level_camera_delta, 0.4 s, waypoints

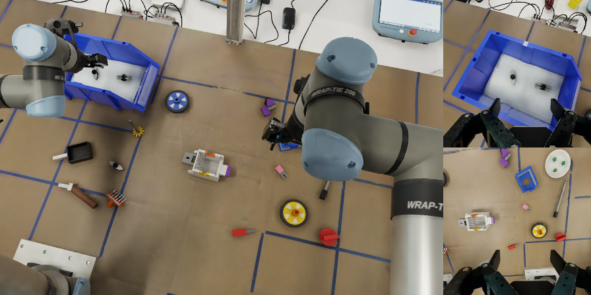R 162 647 197, -4 99 -13, 96 0 -29, 87. L -420 786 520, -8 91 41, 99 2 15, 88. Camera 972, 0 95 31, 100 0 0

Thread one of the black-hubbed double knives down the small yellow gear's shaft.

L460552540511489500500
